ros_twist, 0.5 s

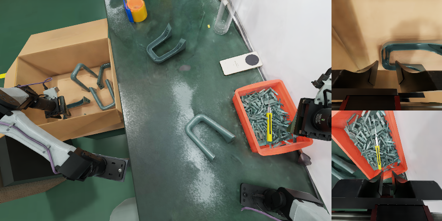R 224 -324 123, 32 -3 -95, -3 -100 2, 26. L 201 685 -170, 12 5 -99, 40 -92 0, 55. Camera 86 14 610, 27 13 -95, 17 -98 -8

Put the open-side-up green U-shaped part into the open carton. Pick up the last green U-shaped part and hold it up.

right_twist: {linear: {x: -0.001, y: -0.002, z: 0.000}, angular: {x: -0.01, y: -0.01, z: 0.00}}
right_gripper: {position: 0.026}
left_twist: {linear: {x: 0.000, y: 0.001, z: 0.001}, angular: {x: 0.00, y: 0.00, z: 0.00}}
left_gripper: {position: 0.055}
